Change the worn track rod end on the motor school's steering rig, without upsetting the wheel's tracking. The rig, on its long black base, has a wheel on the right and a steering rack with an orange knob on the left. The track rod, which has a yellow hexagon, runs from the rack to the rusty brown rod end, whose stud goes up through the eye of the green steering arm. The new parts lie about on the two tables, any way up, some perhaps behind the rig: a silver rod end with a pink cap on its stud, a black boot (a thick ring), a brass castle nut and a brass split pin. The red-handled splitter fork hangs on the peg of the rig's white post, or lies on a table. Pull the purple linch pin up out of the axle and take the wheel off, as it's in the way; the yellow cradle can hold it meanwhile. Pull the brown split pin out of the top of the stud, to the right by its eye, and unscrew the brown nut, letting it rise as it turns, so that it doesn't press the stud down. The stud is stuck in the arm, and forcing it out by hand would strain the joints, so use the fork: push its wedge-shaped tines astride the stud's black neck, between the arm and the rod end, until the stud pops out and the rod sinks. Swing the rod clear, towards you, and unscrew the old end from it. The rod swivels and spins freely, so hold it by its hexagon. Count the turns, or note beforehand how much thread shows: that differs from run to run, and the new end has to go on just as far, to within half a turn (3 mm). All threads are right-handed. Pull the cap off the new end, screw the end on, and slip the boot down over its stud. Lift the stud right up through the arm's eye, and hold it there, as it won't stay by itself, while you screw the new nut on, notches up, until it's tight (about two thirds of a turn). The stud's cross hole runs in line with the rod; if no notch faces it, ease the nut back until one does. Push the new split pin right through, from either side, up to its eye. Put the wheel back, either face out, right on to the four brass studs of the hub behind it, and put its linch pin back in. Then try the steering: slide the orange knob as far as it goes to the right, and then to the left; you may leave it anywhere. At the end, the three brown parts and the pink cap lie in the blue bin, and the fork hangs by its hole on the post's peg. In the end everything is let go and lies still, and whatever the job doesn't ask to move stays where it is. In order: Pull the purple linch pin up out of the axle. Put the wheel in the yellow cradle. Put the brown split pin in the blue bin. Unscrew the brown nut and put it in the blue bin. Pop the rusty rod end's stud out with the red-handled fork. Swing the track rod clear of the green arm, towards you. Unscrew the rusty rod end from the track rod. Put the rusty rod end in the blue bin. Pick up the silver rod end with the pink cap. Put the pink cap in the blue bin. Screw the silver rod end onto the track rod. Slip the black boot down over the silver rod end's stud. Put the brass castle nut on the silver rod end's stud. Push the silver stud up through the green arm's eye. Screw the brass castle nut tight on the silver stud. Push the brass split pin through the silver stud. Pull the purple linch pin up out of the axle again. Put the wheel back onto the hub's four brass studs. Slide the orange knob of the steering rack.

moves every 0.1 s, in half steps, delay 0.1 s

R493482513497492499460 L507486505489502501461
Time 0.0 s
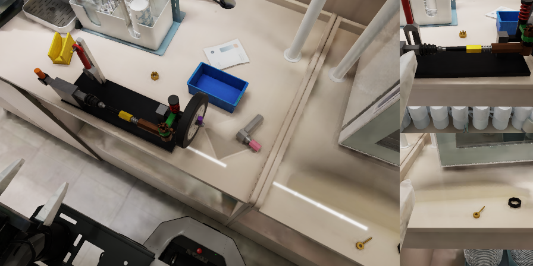C568 R576621210542499591591504458098 L427622281545503589590499455098

R485462523492484497460 L514468511479506502461
R473434543484472495460 L535446525460508505475
R464414557480464492479 L552436536448512508494
R462410571480462492491 L542448553451500509500
R478444545489478496500 L541468540471500508500
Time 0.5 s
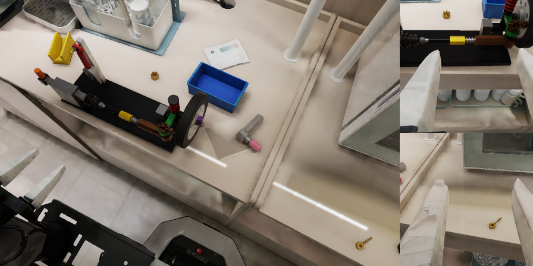C568 R570607220521509597598496479045 L433612289545532583589488457060

R478450549489478496500 L575474534469514514500
R468448570486470494500 L599480544463514516500
R459438597483460493500 L605486561463506516500
R465450603484464495500 L602514551467504519500
R466456605486466494500 L602522547470502520500
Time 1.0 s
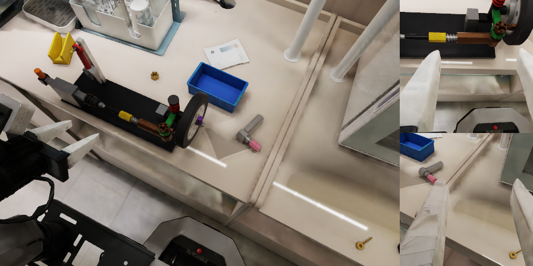C568 R563595238497519598600492505045 L453610299544559568588486455060

R460472608487466496500 L603534540474504520500
R457484609488466495500 L601542536477502521500
R453498611488466495500 L598552529481502521500
R452504614489466496500 L597558523483502520500
R451514610489468496500 L593566516483500520500
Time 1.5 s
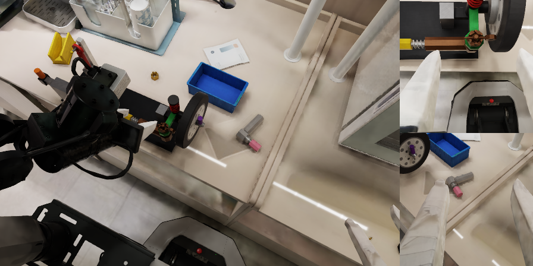C568 R553591264471530591594490534045 L476621307533577555590493456060

R451524606491468496500 L591570512486500521500
R444536598492468497500 L573558508488502517500
R442548594493470499500 L554542504492502511500
R440558589493472499500 L529516503
R439562587492472497500 L514502502
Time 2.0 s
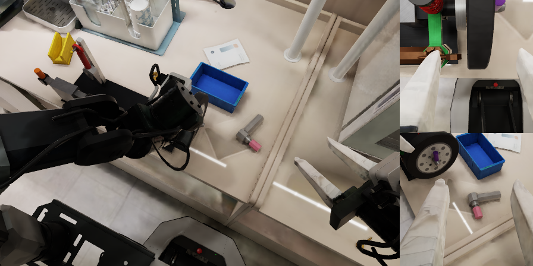C568 R540601287450536578582492556045 L490633309522585547590501456060

R438566581493470499500 L504496500
R438568576493472499500 L504496498
R439580565493474499500 L504496498
R436586555494474501500 L504496498
R435594544494474501500 L503496501
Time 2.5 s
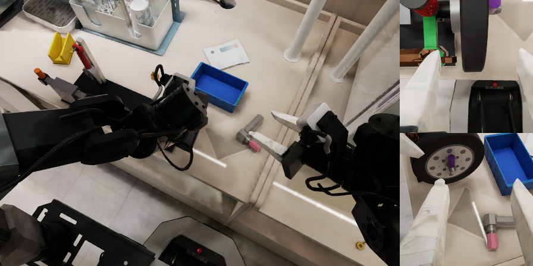C568 R526618304433541563567496574045 L491633309523585548590501456060

R436596542496474500500
R435596540496474502500
R435596540496474502500
R448578531496480500500
R461558524496486500500
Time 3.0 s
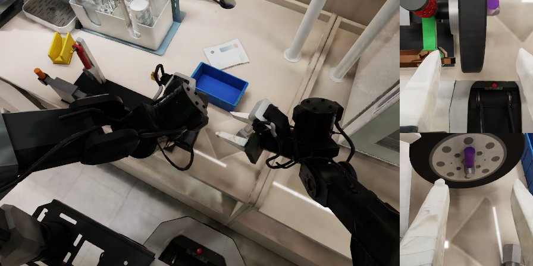C568 R511642313422543546551500586045 L491633309523585548590500456060

R478524514500492500500
R489504505
R497496499
R497494499
R497494499
R497494499
R499496498
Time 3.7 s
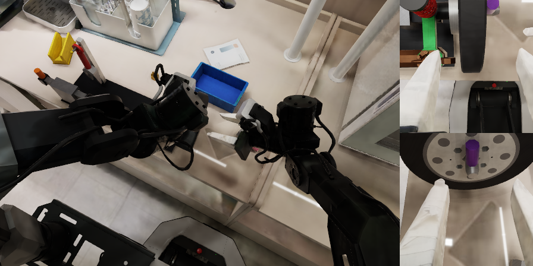C568 R509645315421543544549500587045 L491633309523585548590500456060

hold
hold
hold
hold
R483502506500498500490 L503516510498500501481
R466504513500498500490 L505532522498498501481
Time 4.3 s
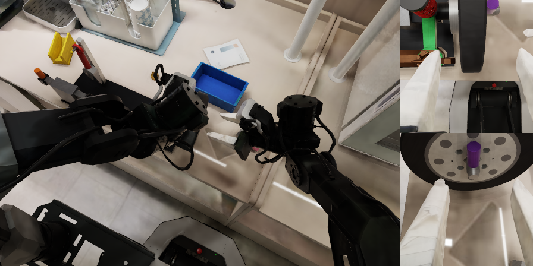C568 R508644315421543543548500588041 L491633310523585548590500456053

R454512516500498500494 L507544528498498501489
R455522518 L506550524
R470522515 L505540518
R480518513 L503532514
R493510508500502500464 L501518506499502503460
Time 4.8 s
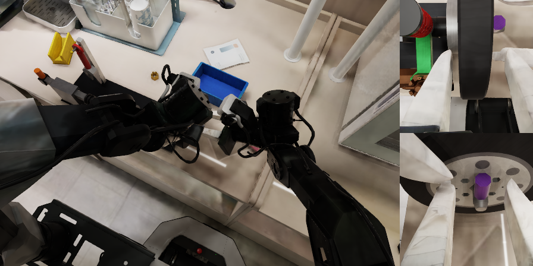C568 R499646319420542542546500589036 L493641315523585548590499457042

R498506505500502500464 L499512503499502503460
R501504502500502500478 L499506498498500501471
R500504500498500501489 L500504500500500500478
R500504500498500501490 L500504500500500500478
R500504500498500501490 L500504500500500500478
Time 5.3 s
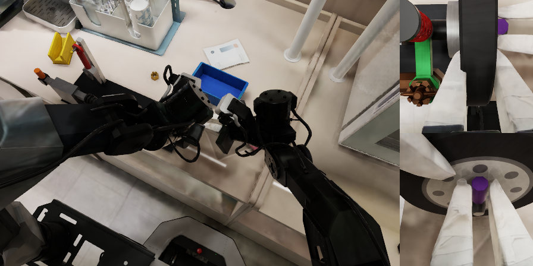C568 R499647319420542543547499588011 L493641315523585548590500457022

R500504500 L499504498
R500504500 L500504500
R500504500 L500504500
R500504500
R500504500
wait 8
R500490500 L497502499496500497490
R500480500 L496500500495500494490
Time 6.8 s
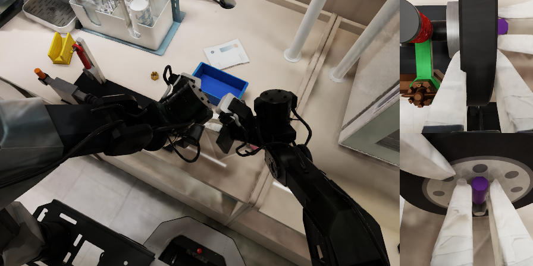C568 R499647319420542543547500588011 L493641316524585548590500457022

R500464500 L497500499495502496490
R502446499
R502434499
R502426499
R500446500
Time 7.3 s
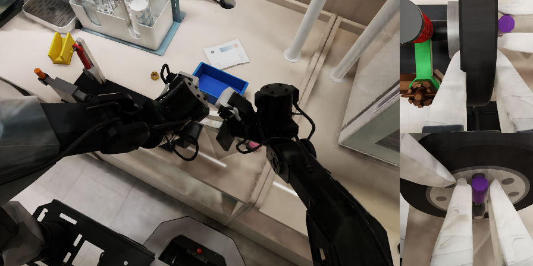C568 R499640319420544542547502588011 L493641316525585546590497456022

R502470499
R540482482 L501500497498500496490
R576478464 L503500496496500493490
R602470457 L510500493498500496490
R612466459505506502490 L516502492502500504490
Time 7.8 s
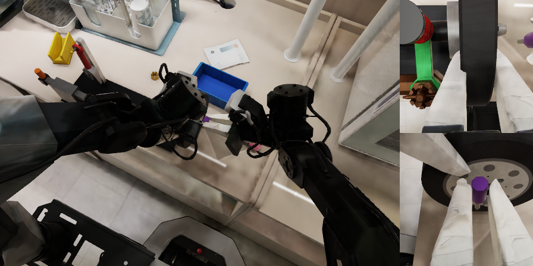C568 R508637313419543540545501589011 L493641316527585546590494457022

R584474466 L520500490505500509490
R559482475 L523500488504502507490
R529484487 L520500487499502498490
R510488493 L515500490496502493490
R504486498 L512500489493504490490
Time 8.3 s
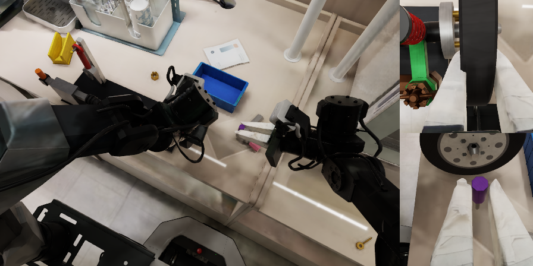C568 R521635308420542543548502588011 L495641315523584548591499458022

R502486499 L514500488492504488490
R503486501 L518500486498502496490
R503486501 L520500486500502504490
R503488501 L525500483
R502492499 L521500485
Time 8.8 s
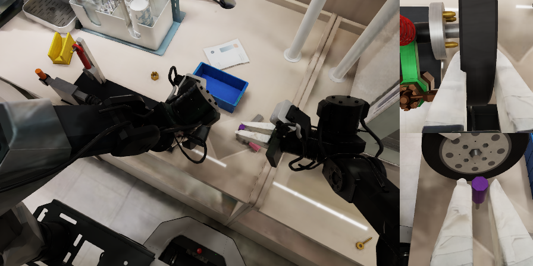C568 R521634308420542543548501588011 L498641314524585547591497458022

L514500488
L511500490
L509500491
L508500489
L508500489
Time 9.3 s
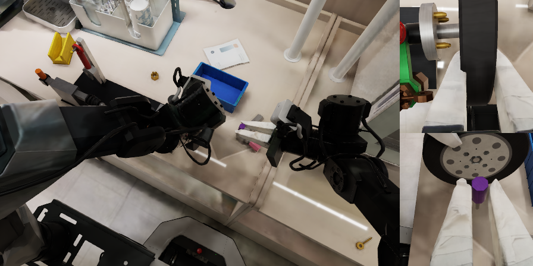C568 R521633308420542543547500588012 L499641314524585547591497458022

L506500490
L505500493
L504500494
L502500495
hold
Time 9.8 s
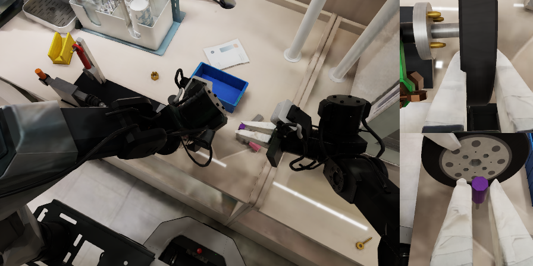C568 R521633308420542543547500588012 L500641313525585547590497457022

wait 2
L503500496
L508500494
L520500490
L529500490
L532500488
L529496494
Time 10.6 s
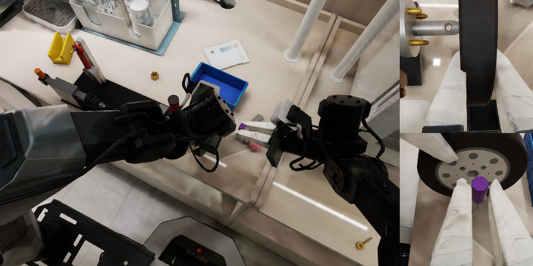C568 R521633308420542543547500588012 L503645308523588542589498455022

L526480511510496493490
L523476515510496493490
L515474517510496493490
L510474520508496494490
L506474521507496492490
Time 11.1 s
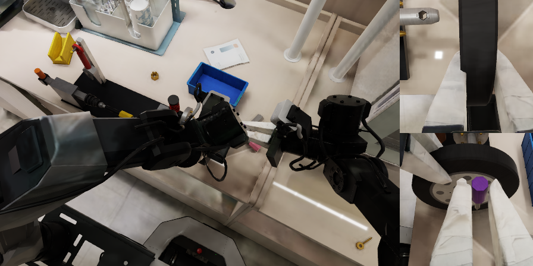C568 R521633308420542543547500588012 L506646306523588542589499455022

L506474521510496493490
L506474521510496493490
L506476521508494494490
L504478516506496495490
L503484510504498495490
